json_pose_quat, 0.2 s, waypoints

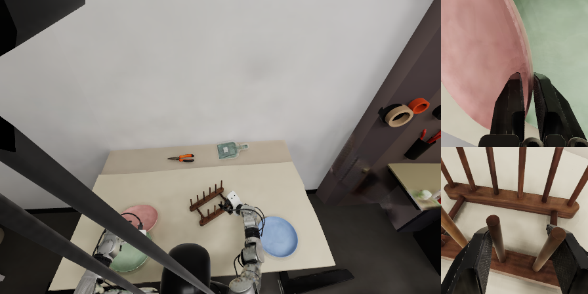R 441 -109 67, 62 64 -45, 72 -69 -1, 44. L 283 303 65, 37 1 -93, -93 1 -37, 6. Camera -111 -56 1020, 70 -4 -71, -3 -100 2
{"right": {"position": [0.441, -0.109, 0.067], "rotation": [0.206, -0.785, -0.332, -0.480], "gripper": 0.044}, "left": {"position": [0.283, 0.303, 0.065], "rotation": [0.135, -0.693, 0.696, -0.129], "gripper": 0.006}}

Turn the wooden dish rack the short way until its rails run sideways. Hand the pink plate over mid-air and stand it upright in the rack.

{"right": {"position": [0.425, -0.116, 0.068], "rotation": [0.184, -0.803, -0.292, -0.487], "gripper": 0.029}, "left": {"position": [0.283, 0.303, 0.077], "rotation": [0.135, -0.692, 0.698, -0.127], "gripper": 0.000}}
